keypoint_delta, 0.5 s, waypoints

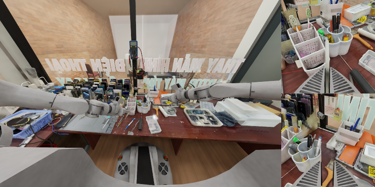R 210 411 616, -42 58 70, 86 0 52, 26. L -107 494 542, 41 64 65, 85 0 -53, 8. Base. Camera 618, 0 50 86, 100 0 0

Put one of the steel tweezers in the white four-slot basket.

R500500500496500498504500502 L502515525525372550533372545 B500500500
